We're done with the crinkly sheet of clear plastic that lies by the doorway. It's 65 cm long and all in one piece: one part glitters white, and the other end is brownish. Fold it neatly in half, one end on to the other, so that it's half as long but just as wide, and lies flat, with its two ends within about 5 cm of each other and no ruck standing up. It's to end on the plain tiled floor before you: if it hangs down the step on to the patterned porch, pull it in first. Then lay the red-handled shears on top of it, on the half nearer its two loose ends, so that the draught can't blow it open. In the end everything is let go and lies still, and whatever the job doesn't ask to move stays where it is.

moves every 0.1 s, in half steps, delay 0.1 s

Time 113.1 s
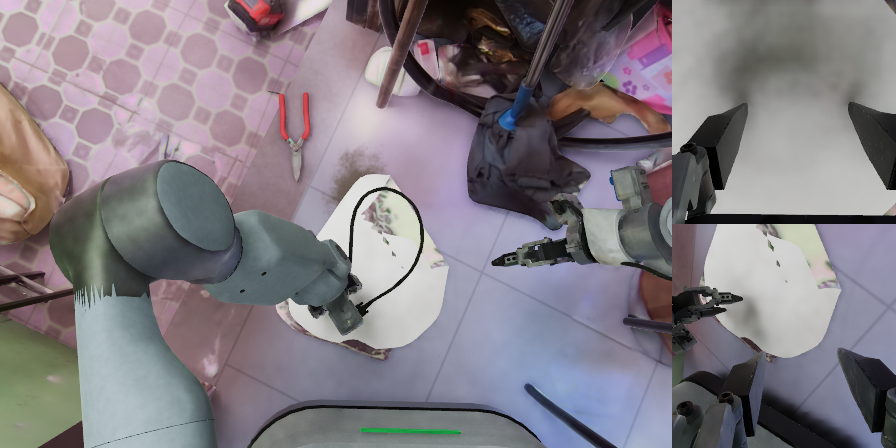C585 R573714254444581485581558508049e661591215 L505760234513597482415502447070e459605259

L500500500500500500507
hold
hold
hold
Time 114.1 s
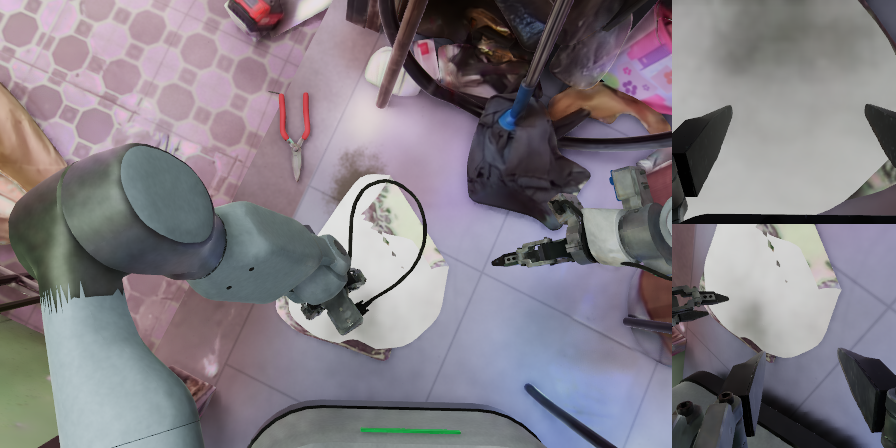C585 R573714254444581485581558508049e661591215 L503748236513598482415501447083e455595261

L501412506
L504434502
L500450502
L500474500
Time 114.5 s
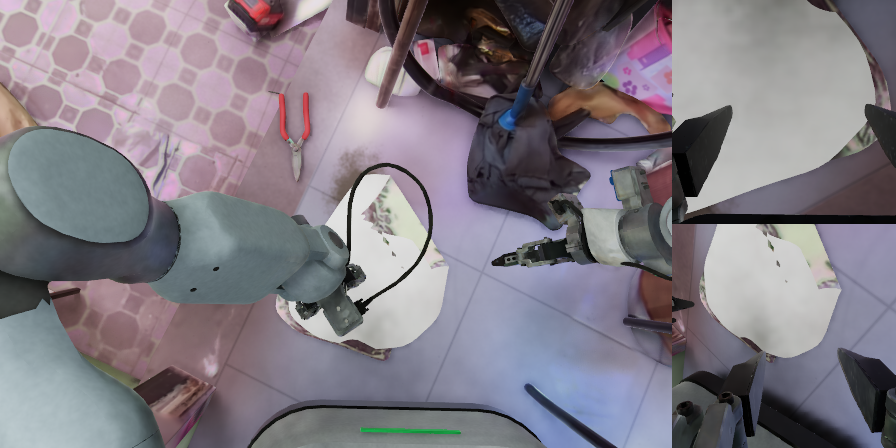C585 R573714254444581485581558508049e661591215 L503731237513598482415502447083e448582260

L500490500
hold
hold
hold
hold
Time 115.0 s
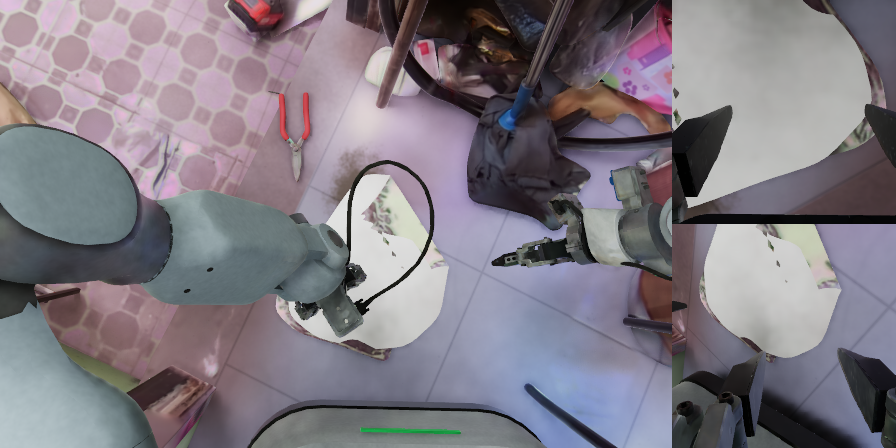C585 R573714254444581485581558508049e661591215 L503730237513598482415502447083e448580259

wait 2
L496506526508506501500
L493512552516514501500
L472522586522520502500
L453528604524522502500
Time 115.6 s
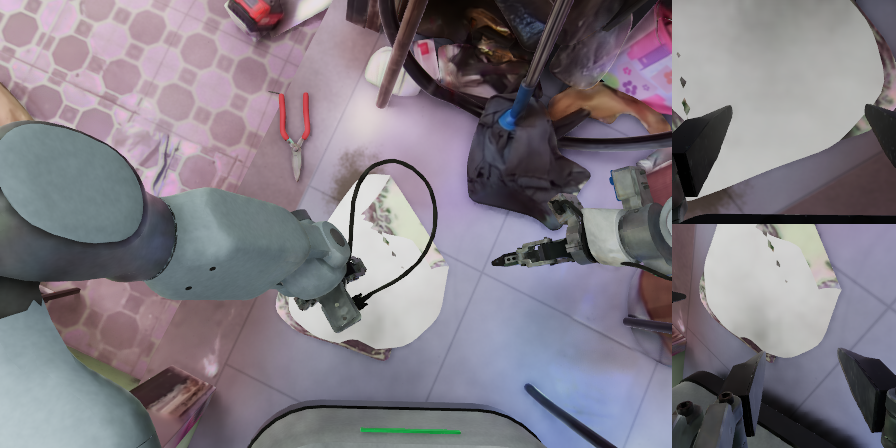C585 R573714254444581485581558508049e661591215 L502731244513598488412505453083e449579260

L439526617522520502500
L443522619520520502500e486504495
L448516630518518502505e486508495
L454514628514514501505
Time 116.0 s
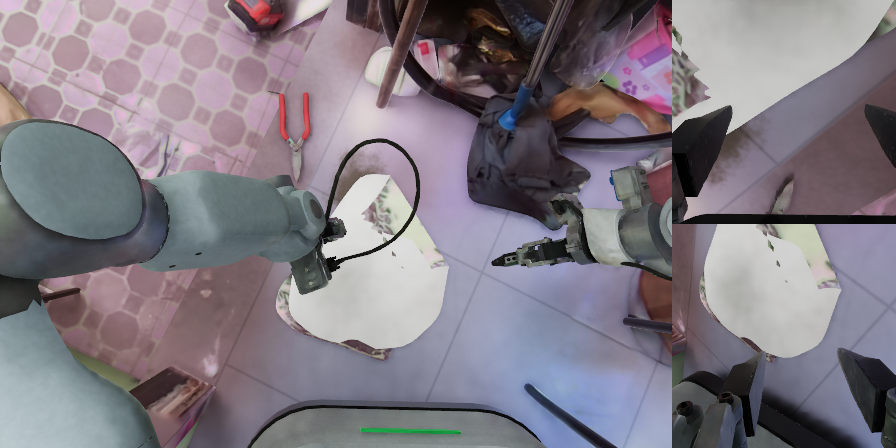C585 R573714254444581485581558508049e661591215 L492736266511599500406511468083e449579260

L466508633514514501505
L468508636514514503500
L474508636512514505500
L476506638511514507500e524536506
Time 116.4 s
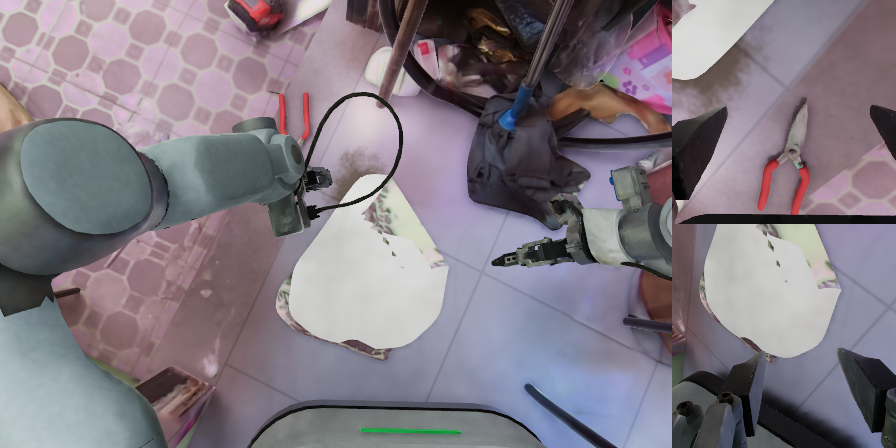C585 R573714254444581485581558508049e661591215 L486737290511599507403513479088e451581261

L482506633511514509500e528544506
L489508627509514509500
L497512604509514509500
L496514588509514511500
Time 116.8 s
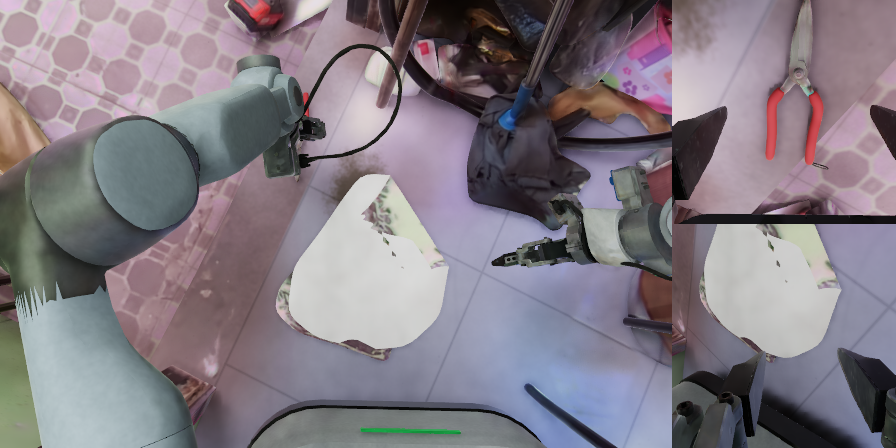C585 R573714254444581485581558508049e661591215 L483739314507599511401508490088e457589262

L495518552505512510500
L497518530505508510500e516536497
L495512512501504506500e500522496
L506506501
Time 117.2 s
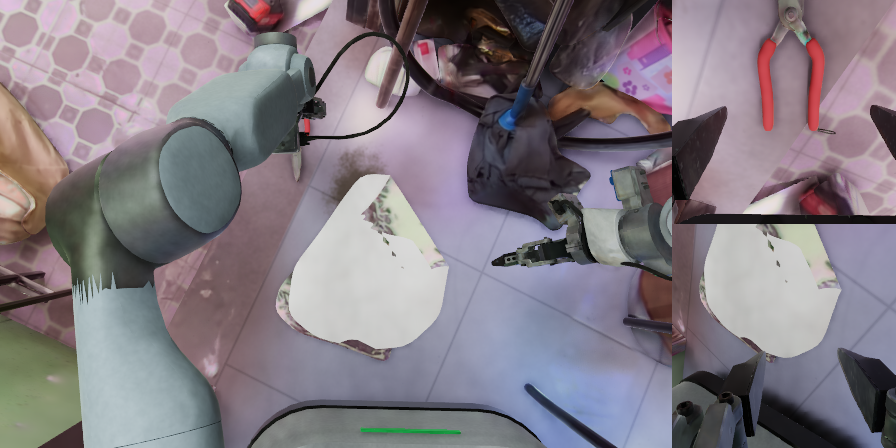C585 R573714254444581485581558508049e661591215 L483742324501599514400501498088e463596262

L500500504
hold
hold
hold
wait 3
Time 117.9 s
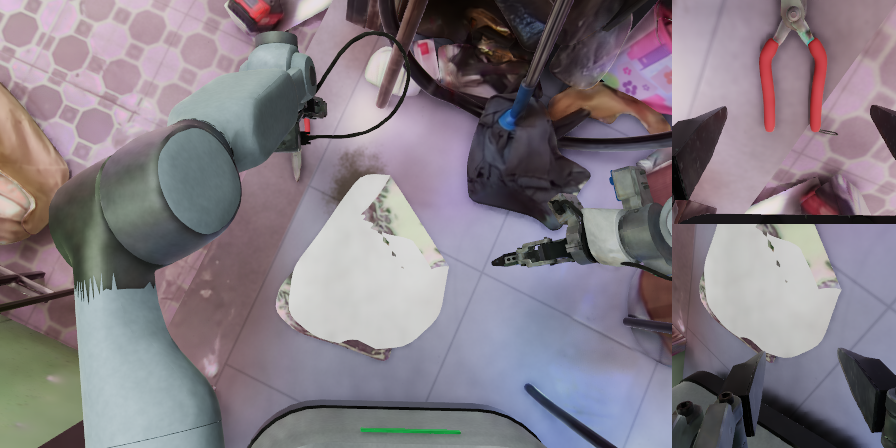C585 R573714254444581485581558508049e661591215 L483742324501599514400501498088e464598262

L502528500502500500500
L502556500
L500580496
L498584500502500502500
L493562505e518578474
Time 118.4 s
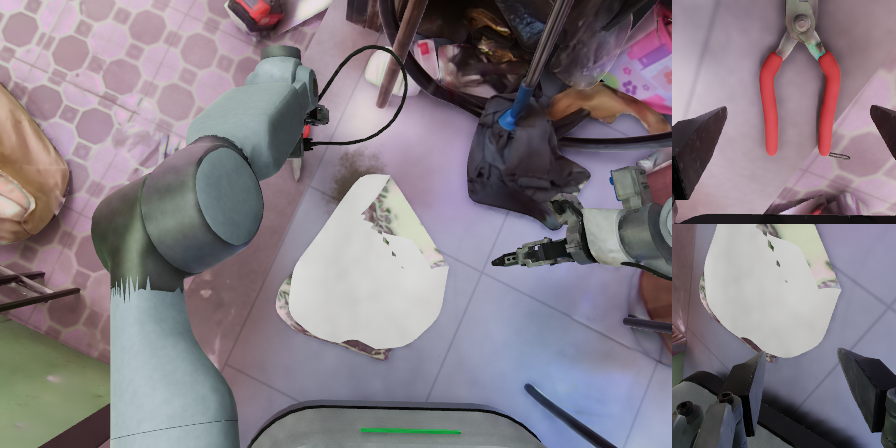C585 R573714254444581485581558508049e661591215 L484753324501599515400502498088e467607260

L494542503e510558477
L497522508
L499514506
L502508502500500500486
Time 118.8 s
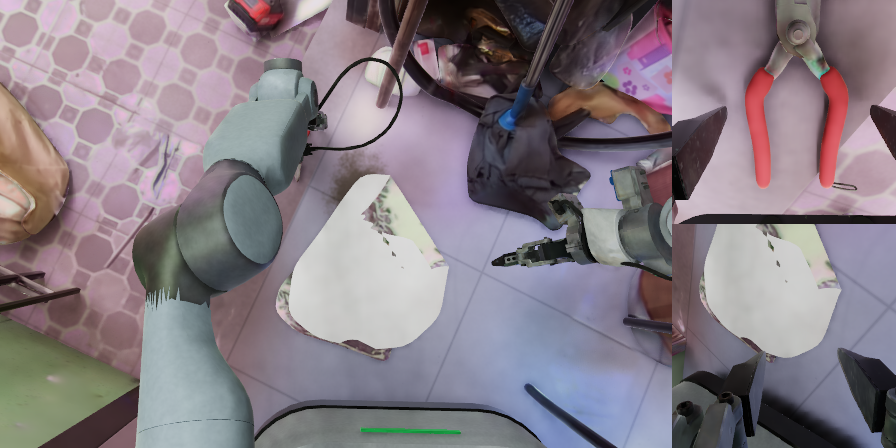C585 R573714254444581485581558508049e661591215 L483761324500599516400501498088e471618256

L500504502500500500486
L500500502500500500490
hold
hold
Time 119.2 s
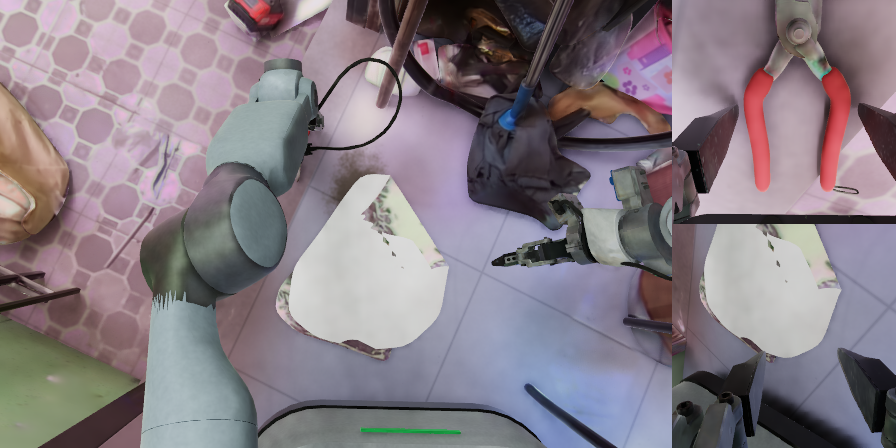C585 R573714254444581485581558508049e661591215 L483761325500599516400501498075e471620255

hold
hold
L502500500500502500460
L500500500500502500460
L498500500500500500460
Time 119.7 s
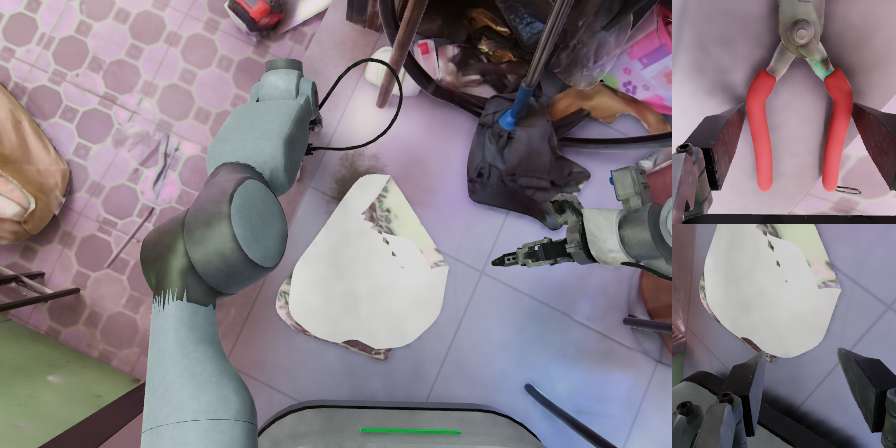C585 R573714254444581485581558508049e661591215 L483761325501599516400501498065e472620255

L496500500500500500460
L498500500500500500460
L498500500500500500460
hold
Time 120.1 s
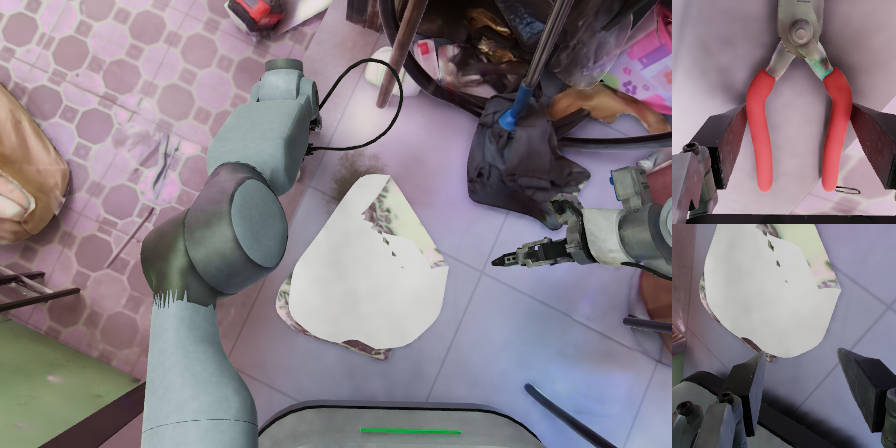C585 R573714254444581485581558508049e661591215 L483761325501599516400501498063e471619256

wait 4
L498482500
L498462498
L502446500
L510442501
L512456497
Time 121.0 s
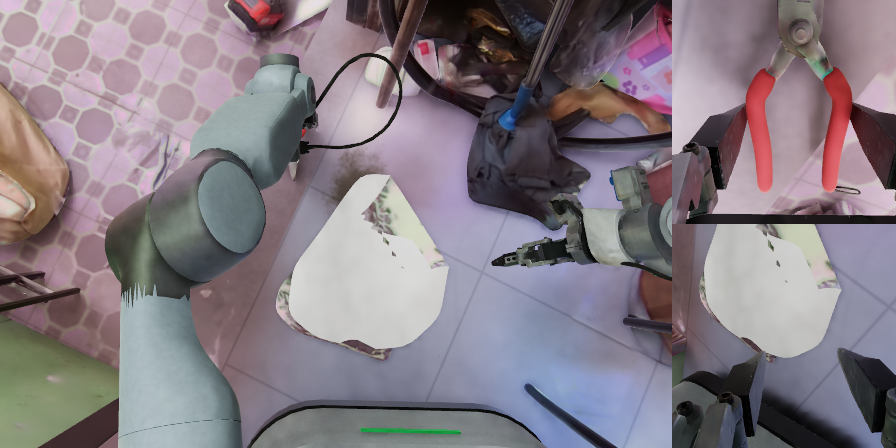C585 R573714254444581485581558508049e661591215 L482755324500599516400500498063e466611258

L512466497e472472503
L508482499e480488500
L512492501
L510496503
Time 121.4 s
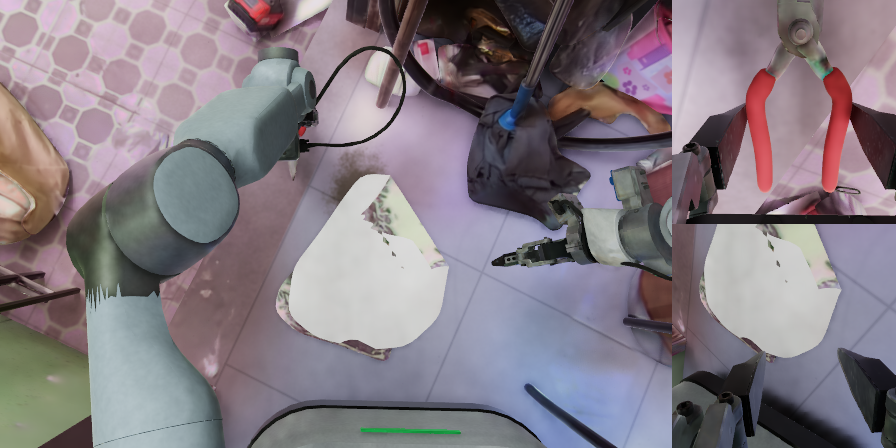C585 R573714254444581485581558508049e661591215 L482749323500599516400500498063e462606260

L510496503
L510496503
L508498505
L506498503
L504498502
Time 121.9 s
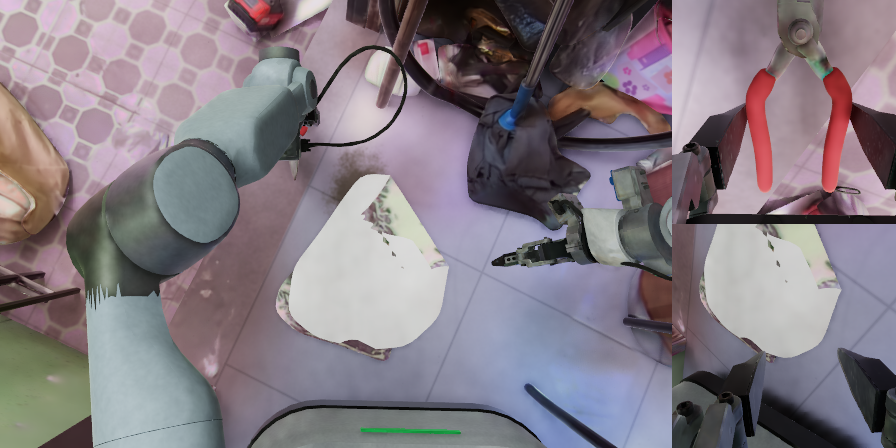C585 R573714254444581485581558508049e661591215 L483749324501599516400501498063e462605260

hold
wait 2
L506496474500496500490
L510490451500490500490
L520486409498486500490
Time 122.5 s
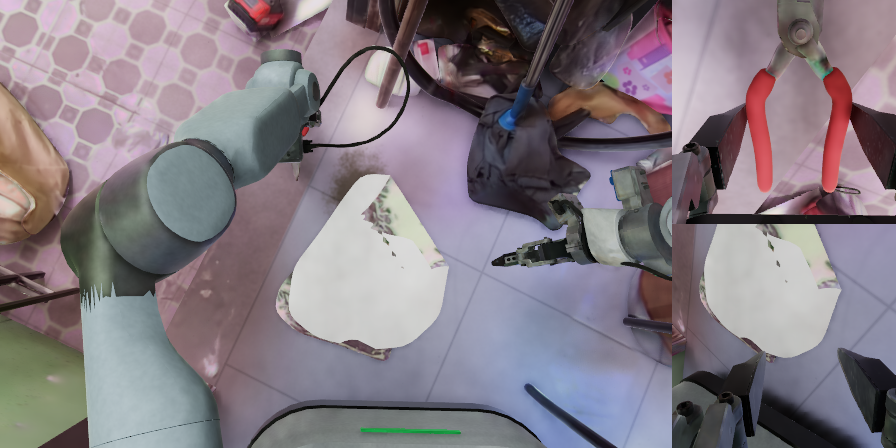C585 R573714254444581485581558508049e661591215 L483748322500599517400501496063e460604260

L526482386498484500490
L534484367496484498490e437476484
L536488363496482498490e439490481
L536494363496480496490
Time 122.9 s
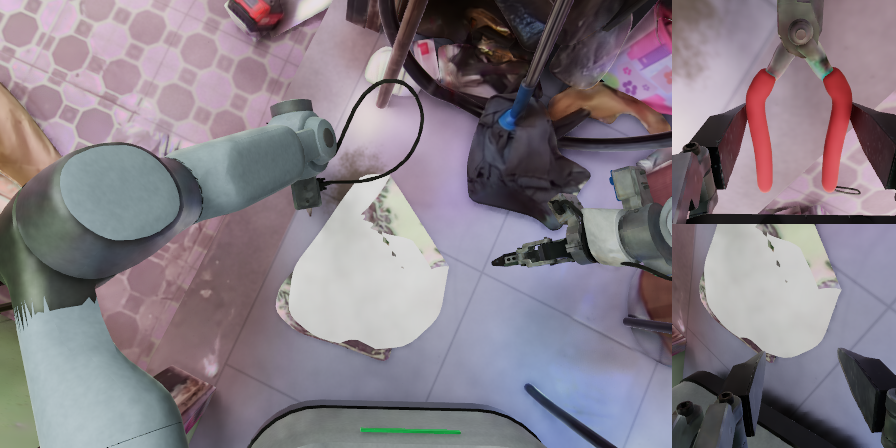C585 R573714254444581485581558508049e661591215 L487744299496598518402500480063e449597258

L541500359496480496490
L533504358496480498490
L533506358496480500490
L531506360496480500490
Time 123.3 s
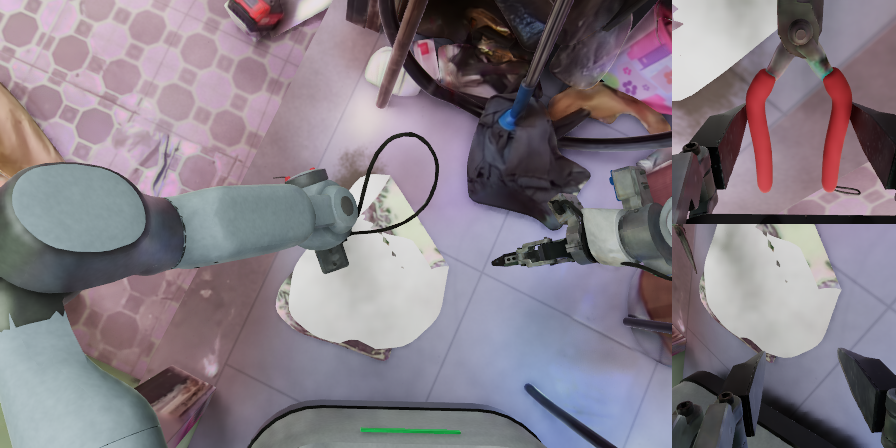C585 R573714254444581485581558508049e661591215 L493744274494598517406500465063e443600255

L532506362496480498490e478550474
L528518364496480498490e481566468
L530530364496482498490
L523554396496490498490
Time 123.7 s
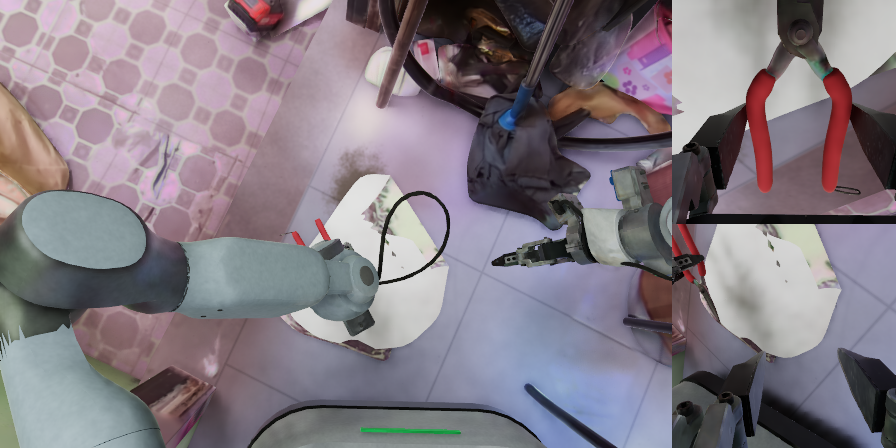C585 R573714254444581485581558508049e661591215 L498746252492598516412501453063e441609251

L518574429
L504560472e507560470
L497538492e496542474
L498522498
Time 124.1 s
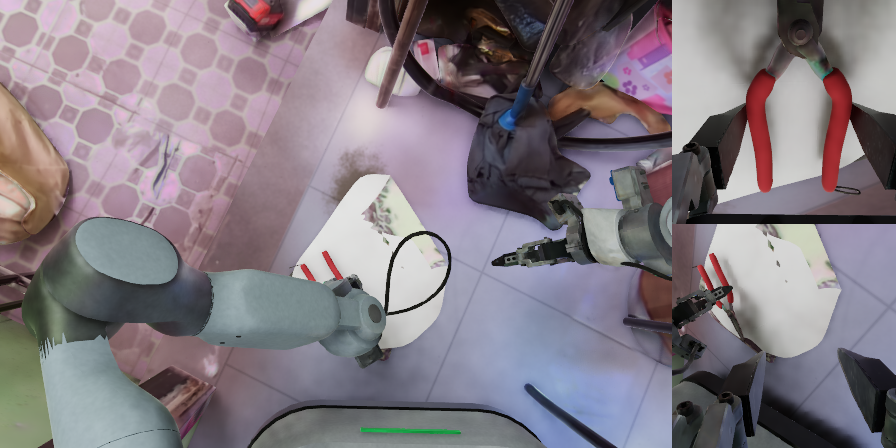C585 R573714254444581485581558508049e661591215 L501757241493599514413501451063e444620247

L496518498
L498510498
L500504498
hold
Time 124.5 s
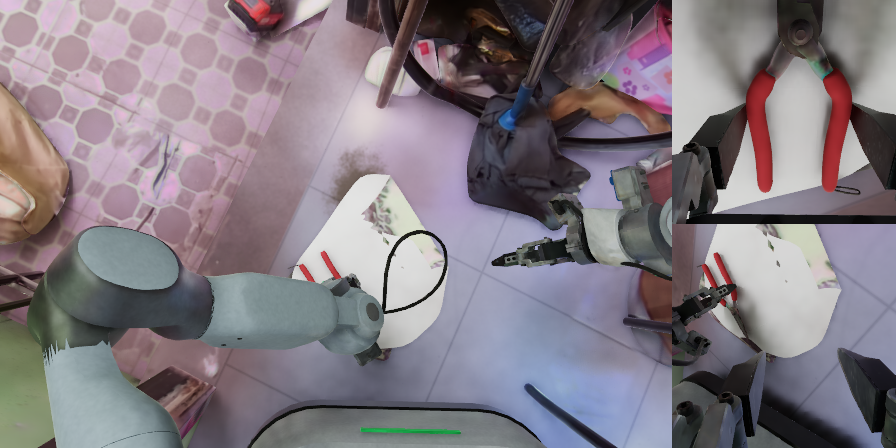C585 R573714254444581485581558508049e661591215 L500760241493599514413501450063e443623245

hold
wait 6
L500502500500500500521
L500502500500500500521
L500472502500500500518
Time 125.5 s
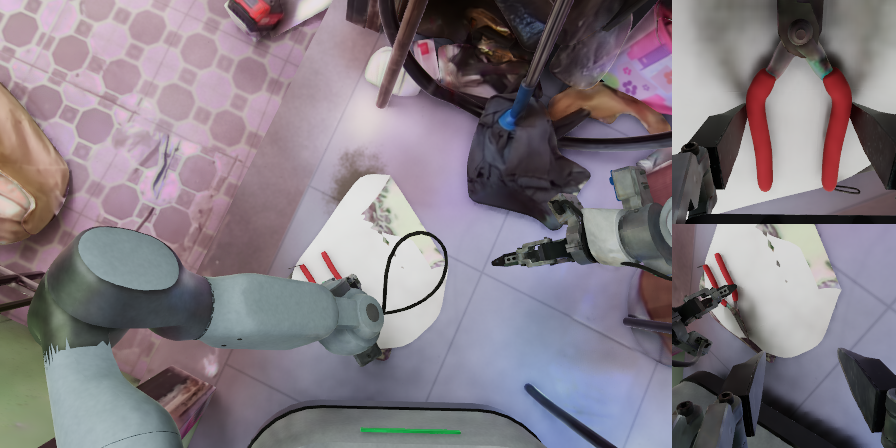C585 R573714254444581485581558508049e661591215 L501760240493599514413501451070e443622245

L500444504500500500507
L509416533e467460505
L517404556e469454507
L533410585
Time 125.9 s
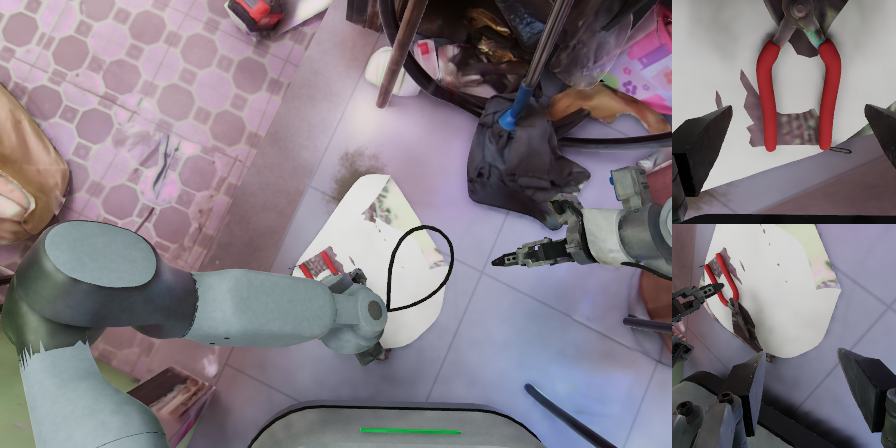C585 R573714254444581485581558508049e661591215 L501749244492599514413500451083e440617246

L535422600
L530440593
L525450583e507482511
L515464558e502494504
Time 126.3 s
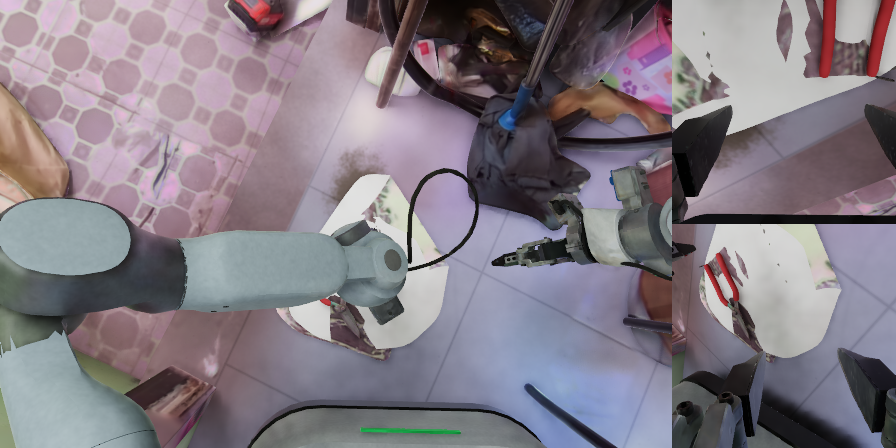C585 R573714254444581485581558508049e661591215 L507734261493599514413501451083e439609250

L512474543
L502488522
L501496508
hold
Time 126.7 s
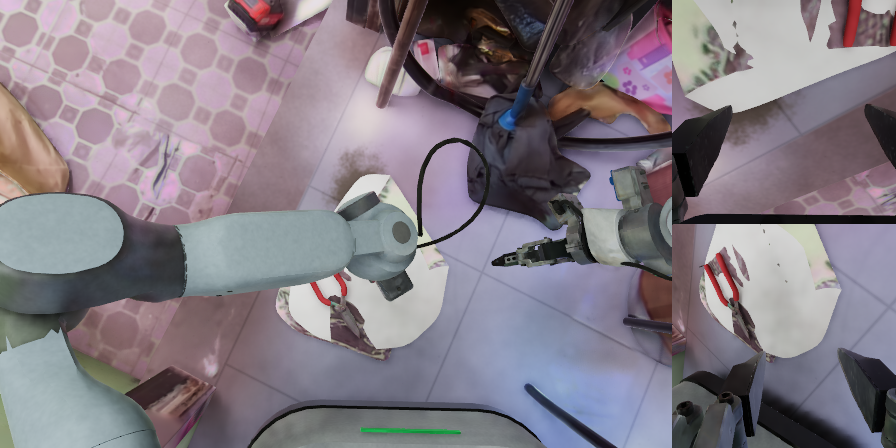C585 R573714254444581485581558508049e661591215 L509730268493599515413501451083e440607251

hold
hold
hold
hold
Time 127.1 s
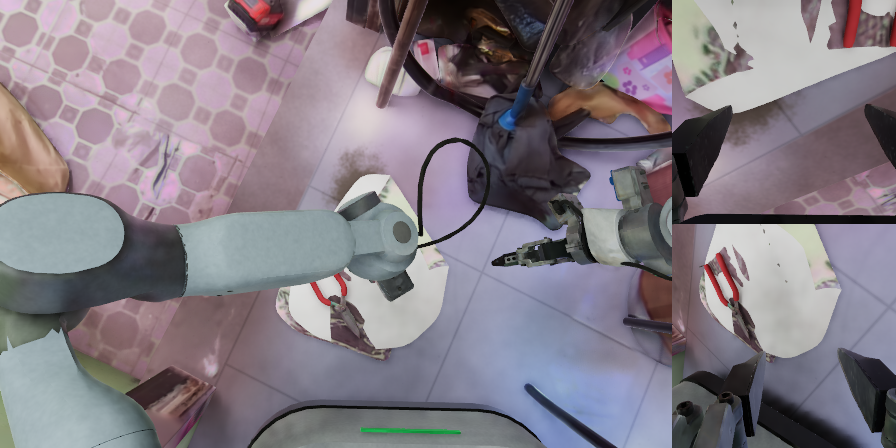C585 R573714254444581485581558508049e661591215 L509730268493599514413501451083e440607251

hold
hold
hold
hold
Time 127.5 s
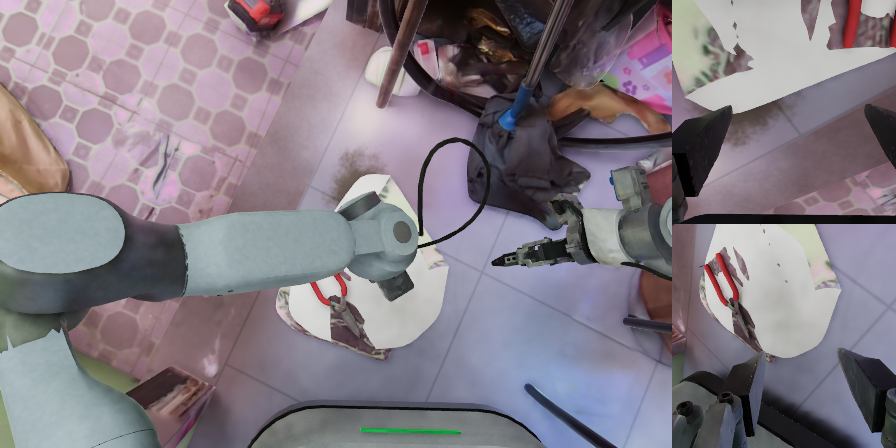C585 R573714254444581485581558508049e661591215 L509730268493599514413501451083e440607251

hold
hold
hold
hold
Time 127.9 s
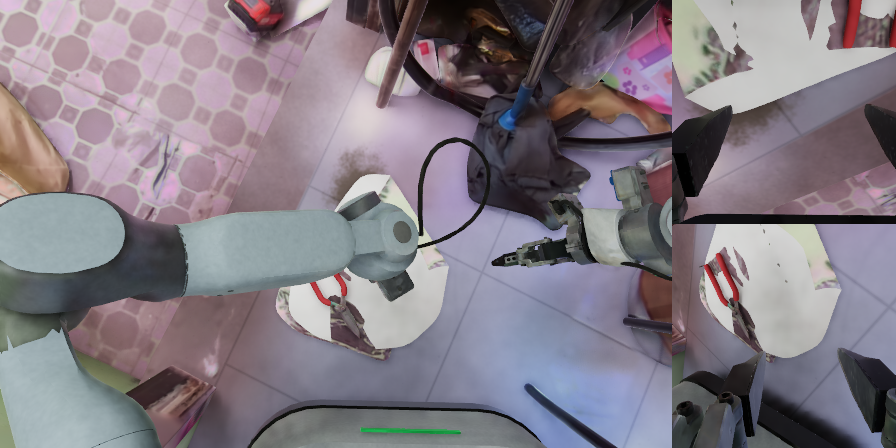C585 R573714254444581485581558508049e661591215 L509730268493599514413501451083e440607251

done
